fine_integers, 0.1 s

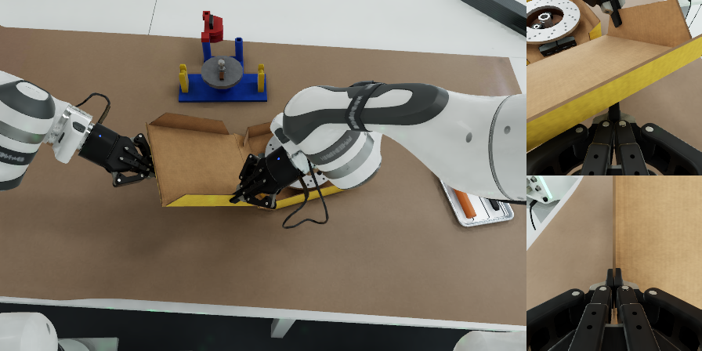R 339 53 107, -25 72 -64, 94 33 1, 4. L 377 218 118, -15 -80 -58, -98 19 0, 0. Camera -9 7 837, 49 -1 -87, 4 -100 4
33943,5340,10663,-13559,-19254,-6401,363,37680,21790,11764,14644,-17663,7569,0

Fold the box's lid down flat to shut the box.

34082,5600,10651,-13557,-19207,-6413,47,37533,21788,11824,14628,-17702,7574,1
